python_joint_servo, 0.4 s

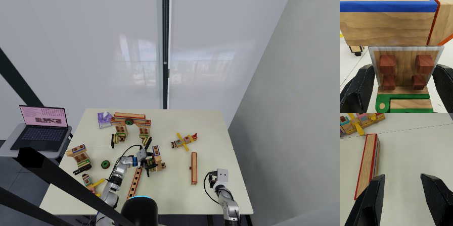R joints 16 -69 -43 -16 87 53 -8, 275 -333 151, 83 -4 -56, -10 -99 -8, 41. L joints -64 28 -27 39 -28 14 -60, 386 -18 126, 23 -93 -28, -97 -25 2, 63. Camera -62 -68 1000, 68 -4 -73, -3 -100 2
right.servo_j([0.280, -1.200, -0.744, -0.274, 1.513, 0.924, -0.134])
right.gripper.move(0.041)
left.servo_j([-1.114, 0.482, -0.478, 0.686, -0.490, 0.247, -1.049])
left.gripper.move(0.063)

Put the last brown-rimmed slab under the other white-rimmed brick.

right.servo_j([0.317, -1.182, -0.774, -0.299, 1.464, 0.916, -0.172])
left.servo_j([-1.117, 0.482, -0.477, 0.694, -0.488, 0.248, -1.048])
left.gripper.move(0.022)
